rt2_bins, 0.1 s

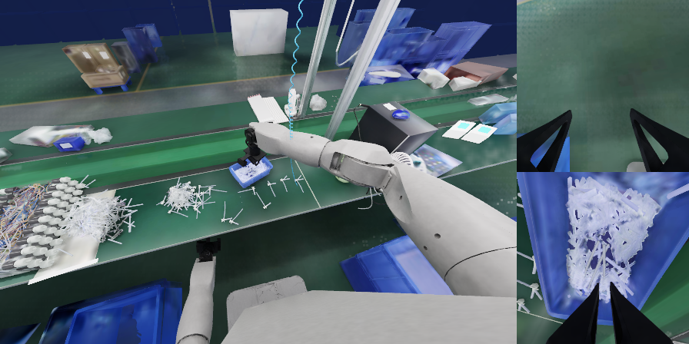R 711 -48 55, 0 0 -100, 82 57 0, 16. L 461 294 -320, 64 8 -76, -7 -98 -17, 89. Base. Head -12 53. Camera 169 47 710, 59 -12 -80, -20 -98 0

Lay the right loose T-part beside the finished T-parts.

0 127 130 129 128 128 129 203 128 128 128 128 128 128 3 128 128 128 128 128
